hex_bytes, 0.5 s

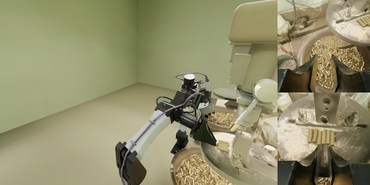R 299 362 408, 84 21 -50, -51 -2 -86, 15. L 379 332 589, 50 18 -85, -86 1 -51, 27. Camera 799, 0 36 93, 100 0 0

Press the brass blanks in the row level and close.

80F81485C7C67FA80AD528027FC7FE800800800B4D
